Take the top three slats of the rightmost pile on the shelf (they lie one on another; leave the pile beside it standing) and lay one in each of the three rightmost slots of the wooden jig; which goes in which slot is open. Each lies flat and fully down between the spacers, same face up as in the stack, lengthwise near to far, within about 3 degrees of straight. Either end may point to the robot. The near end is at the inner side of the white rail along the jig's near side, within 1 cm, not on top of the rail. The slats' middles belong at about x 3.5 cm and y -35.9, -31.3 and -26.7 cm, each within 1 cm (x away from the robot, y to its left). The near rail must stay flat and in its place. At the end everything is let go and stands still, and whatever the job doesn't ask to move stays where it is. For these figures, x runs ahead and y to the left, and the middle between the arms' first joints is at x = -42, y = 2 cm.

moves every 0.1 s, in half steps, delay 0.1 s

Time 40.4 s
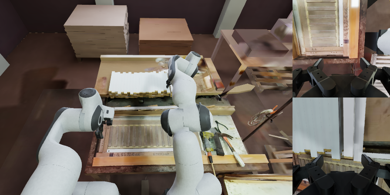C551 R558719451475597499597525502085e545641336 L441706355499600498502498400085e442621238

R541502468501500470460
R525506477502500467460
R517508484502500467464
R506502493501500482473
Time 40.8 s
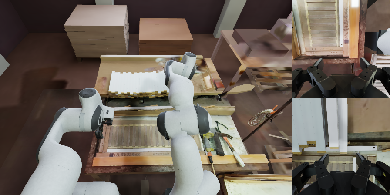C551 R564720446498600500600502502052e541637331 L441706355499600498502498400085e442621238

R505500496500500496483
R506498500501502502493
hold
R496502501
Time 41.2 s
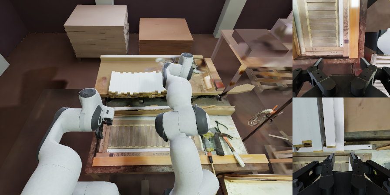C551 R565720446500600500600500501035e539636330 L441706355499600498502498400085e442621238

hold
hold
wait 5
R496514501
R494530502
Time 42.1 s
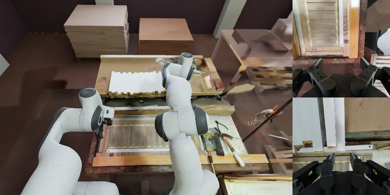C551 R565720446500600500600500501035e539637331 L441706355499600498502498400085e442621238

R495542504
R500542504
R502524506
R500512506
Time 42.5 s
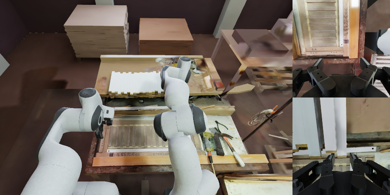C551 R565728447500600500600500501035e538639332 L441706355499600498502498400085e442621238

R497502503
hold
R500500500500498500475
R500500500500498500475
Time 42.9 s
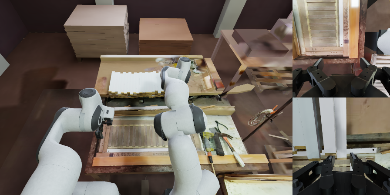C551 R564729447500600500600500502032e538639333 L441706355499600498502498400085e442621238

R500500500500500500478
R500500500500500500488
R499500498500500500489
R499500498500500500489
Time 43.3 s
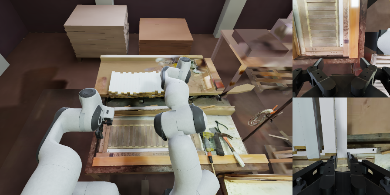C551 R564729447500600500600500502021e538639333 L441706355499600498502498400085e442621238

R501492497500500500489
R503486497
R504478483
R505478470
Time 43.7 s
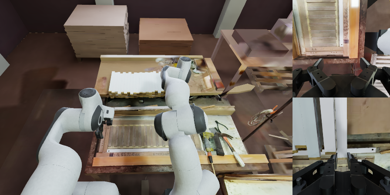C551 R565726447500600500600500502021e539637330 L441706355499600498502498400085e442621238

R506478444
R503480428
R504484402
R506484390
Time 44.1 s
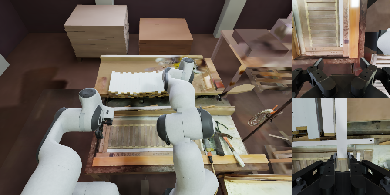C551 R566722433500600500600500502021e543628319 L441706355499600498502498400085e442621238

R507488383
R505490384
R505496384
R505498384
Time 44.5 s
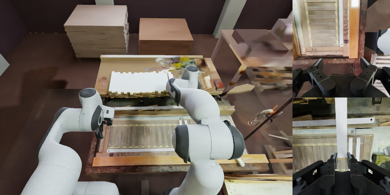C551 R567720409500600500600500502021e558617297 L441706355499600498502498400085e442621238

R506502386
R507506387
R507518387
R507528387
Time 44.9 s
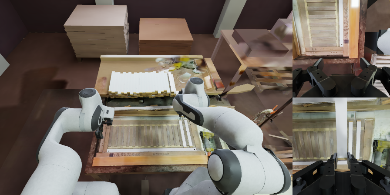C551 R568721386500600500600500502021e577616275 L441706355499600498502498400085e442621238

R506546396
R503560404497500499490
R502586428
R501598448
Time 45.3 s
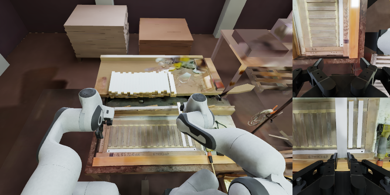C551 R569733367500600498600500502021e583618263 L441706355499600498502498400085e442621238

R503610471
R503614481
R502612495498500501490
R500610500
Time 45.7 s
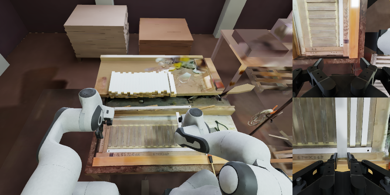C551 R569755362500600498600500502021e576616275 L441706355499600498502498400085e442621238

R500590504
R501576504
R498552501498500501490
R503540501e403518565
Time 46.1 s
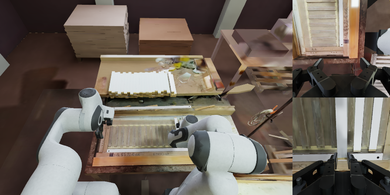C551 R568770362500600497600500503021e560616296 L441706355499600498502498400085e442621238

R505522502
R501506502
R503496501
R504498499
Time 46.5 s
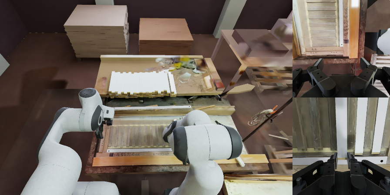C551 R569773362500600497600500503021e550618302 L441706355499600498502498400085e442621238

hold
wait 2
R503512501
R503522501
R501526502
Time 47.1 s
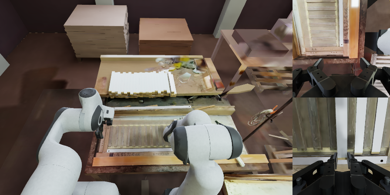C551 R569775362500600497600500502021e549618304 L441706355499600498502498400085e442621238

R499518503
R499510503
R503510501
R503508501
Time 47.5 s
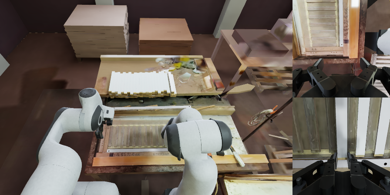C551 R569778362500600497600500503021e546621308 L441706355499600498502498400085e442621238

R501504502
R501500502500500500514
R500498500500500500514
R500498500500500500514
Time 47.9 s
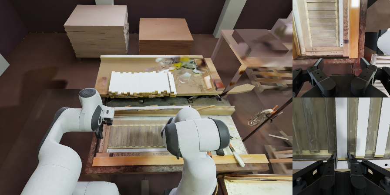C551 R569778362500600497600500503030e545621309 L441706355499600498502498400085e442621238

R500500500500502500505
hold
hold
R500486500
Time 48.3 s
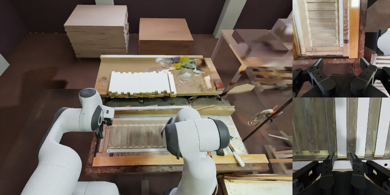C551 R569778362500600497600500502035e546620308 L441706355499600498502498400085e442621238

R500474500
R499456498
R501448497
R506432500503500501500
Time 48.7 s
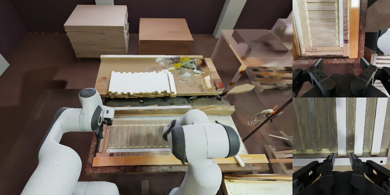C551 R569771363500600497600500502035e555618299 L441706355499600498502498400085e442621238

R510418503e671490372
R521398504504500499540e656502351
R532382511505500496540e626514342
R534396510504502494540e579518374
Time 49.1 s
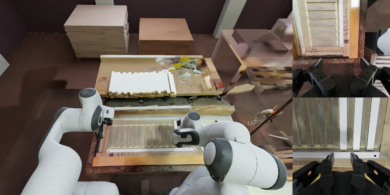C551 R572754364499600499600501503047e576616281 L441706355499600498502498400085e442621238

R515434505499502498538
R500466506499500498528
R507470506502500499519
R506482500502500499510
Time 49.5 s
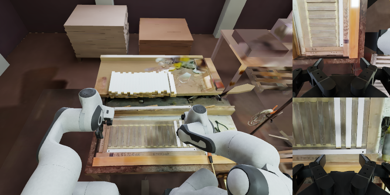C551 R574744365500600500600500502084e585619266 L441706355499600498502498400085e442621238

R503494497
hold
hold
hold
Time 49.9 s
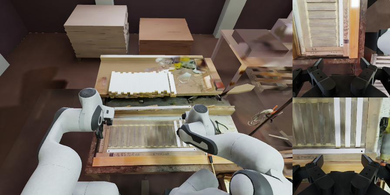C551 R574743365500600500600500503085e586619264 L441706355499600498502498400085e442621238

hold
hold
hold
hold
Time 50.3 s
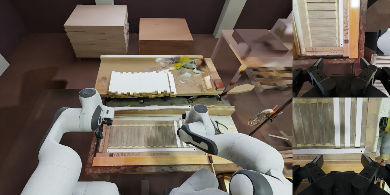C551 R574743365500600500600500503085e586619264 L441706355499600498502498400085e442621238

hold
hold
hold
hold
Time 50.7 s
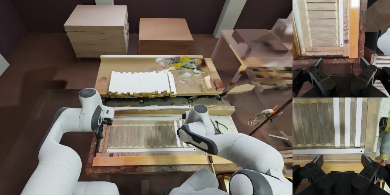C551 R574743365500600500600500503085e586619264 L441706355499600498502498400085e442621238

hold
hold
hold
hold
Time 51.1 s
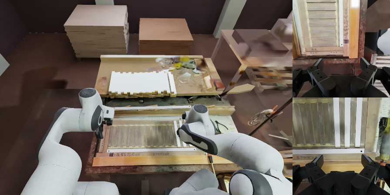C551 R574743365500600500600500503085e586619264 L441706355499600498502498400085e442621238

done
